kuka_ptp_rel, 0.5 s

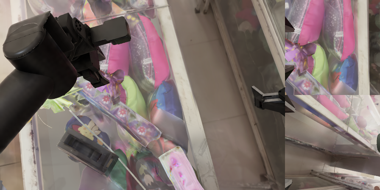R joints -1 -6 -16 -132 33 70 61, 467 -336 102, 79 21 -57, 25 -97 -2, 107. L joints -79 19 -85 -64 18 39 -67, 576 52 82, 0 -32 -95, -100 1 0, 58. Camera 213 23 880, 33 -7 -94, -20 -98 0

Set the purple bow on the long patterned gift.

L: PTP_REL {A1 0.31, A2 -0.66, A3 0.24, A4 0.86, A5 0.18, A6 -0.53, A7 0.20}
L: GRIP(58.6)
